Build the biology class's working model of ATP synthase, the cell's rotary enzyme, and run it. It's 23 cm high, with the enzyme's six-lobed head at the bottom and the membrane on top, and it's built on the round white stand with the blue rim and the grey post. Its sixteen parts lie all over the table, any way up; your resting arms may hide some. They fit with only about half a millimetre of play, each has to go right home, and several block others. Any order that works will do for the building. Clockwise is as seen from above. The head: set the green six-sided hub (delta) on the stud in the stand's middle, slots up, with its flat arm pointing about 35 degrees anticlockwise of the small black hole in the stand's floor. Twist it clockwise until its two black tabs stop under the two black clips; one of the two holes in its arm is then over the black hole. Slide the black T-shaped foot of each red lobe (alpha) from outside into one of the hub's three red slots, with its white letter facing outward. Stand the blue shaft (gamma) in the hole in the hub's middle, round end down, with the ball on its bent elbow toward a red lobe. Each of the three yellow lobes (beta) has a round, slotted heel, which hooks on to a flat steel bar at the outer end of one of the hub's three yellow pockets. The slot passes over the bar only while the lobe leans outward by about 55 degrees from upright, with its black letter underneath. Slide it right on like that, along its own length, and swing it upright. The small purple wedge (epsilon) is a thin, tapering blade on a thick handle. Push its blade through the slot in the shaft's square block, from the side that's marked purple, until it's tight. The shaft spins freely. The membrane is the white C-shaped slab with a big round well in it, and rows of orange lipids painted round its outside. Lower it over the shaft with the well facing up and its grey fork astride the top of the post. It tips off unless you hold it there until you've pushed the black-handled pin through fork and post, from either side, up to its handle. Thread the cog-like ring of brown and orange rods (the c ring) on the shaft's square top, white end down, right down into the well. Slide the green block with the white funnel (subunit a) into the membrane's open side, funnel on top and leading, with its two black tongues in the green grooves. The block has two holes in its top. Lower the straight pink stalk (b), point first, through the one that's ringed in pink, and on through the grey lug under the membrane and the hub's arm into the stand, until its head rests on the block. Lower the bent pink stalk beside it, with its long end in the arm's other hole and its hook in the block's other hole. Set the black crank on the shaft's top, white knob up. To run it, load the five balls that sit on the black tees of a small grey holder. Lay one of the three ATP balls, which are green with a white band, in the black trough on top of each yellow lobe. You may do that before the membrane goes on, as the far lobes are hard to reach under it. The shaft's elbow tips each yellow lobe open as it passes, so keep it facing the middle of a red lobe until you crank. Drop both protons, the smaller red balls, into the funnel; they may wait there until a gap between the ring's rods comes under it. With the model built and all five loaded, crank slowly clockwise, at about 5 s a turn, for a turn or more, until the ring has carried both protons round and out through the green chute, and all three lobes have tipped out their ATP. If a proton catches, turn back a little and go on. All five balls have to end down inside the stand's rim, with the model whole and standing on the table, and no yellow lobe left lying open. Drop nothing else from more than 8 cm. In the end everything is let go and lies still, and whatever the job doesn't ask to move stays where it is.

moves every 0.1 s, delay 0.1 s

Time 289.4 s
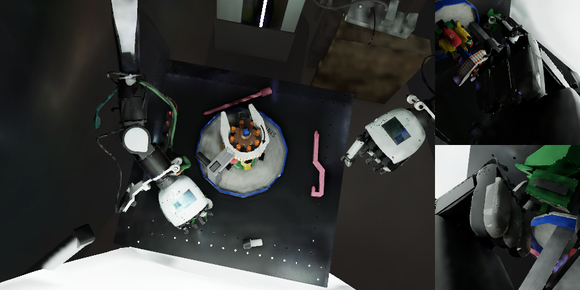C575 R484785290525596515447501585052 L580743312461589523423482439090

R500505500
R501503500501500500484
R501501500501500500484
R500500500500500500488
hold
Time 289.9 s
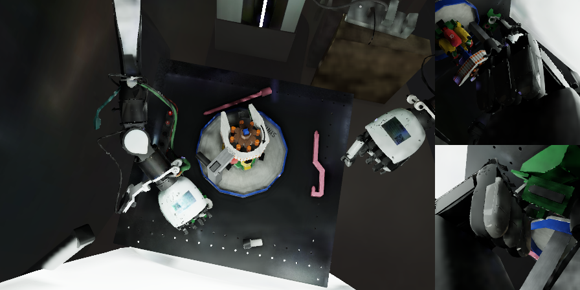C575 R484787290525595516447500585037 L580743312461589523423482439090

hold
hold
hold
R501500500500500500464
R501500500500500500464
